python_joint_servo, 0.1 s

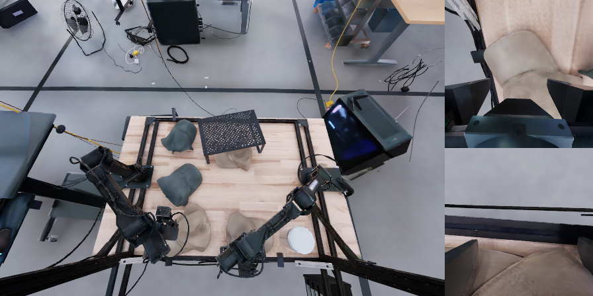R joints 37 146 129 -64 -17 -56, -355 -69 33, -31 -6 -95, -9 100 -4, 80. L joints -52 97 77 -62 2 -47, -267 254 127, -11 -8 -99, 99 -9 -11, 80. Camera -256 19 927, 43 1 -90, 1 -100 0
right.servo_j([0.651, 2.551, 2.254, -1.125, -0.293, -0.985])
right.gripper.move(0.080)
left.servo_j([-0.900, 1.685, 1.343, -1.078, 0.030, -0.813])
left.gripper.move(0.080)

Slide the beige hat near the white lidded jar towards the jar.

right.servo_j([0.638, 2.525, 2.197, -1.119, -0.259, -1.004])
